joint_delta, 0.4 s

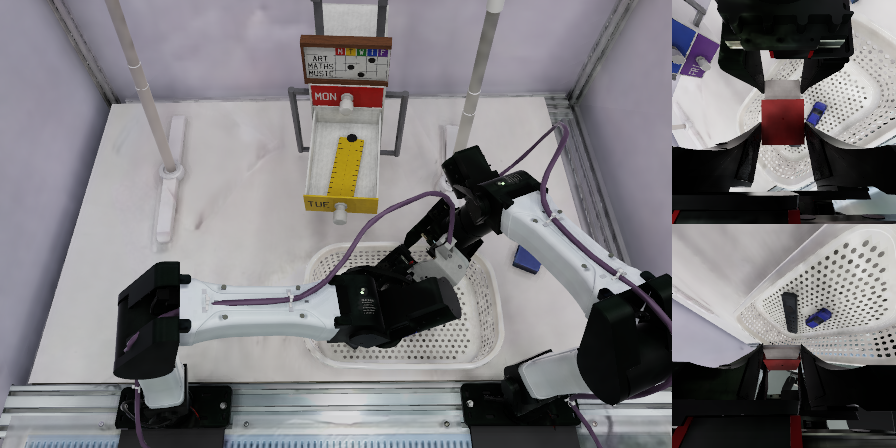R joints 22 79 61 -56 -19 66, 218 -127 145, 11 39 -91, -65 -67 -36, 56. L joints -81 101 81 -36 -40 -16, 165 -85 160, 70 -31 -64, -64 -67 -37, 63. Camera -175 0 944, 51 2 -86, 0 -100 -2

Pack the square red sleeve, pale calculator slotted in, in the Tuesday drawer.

R501498501503499499494 L500499498487499495459
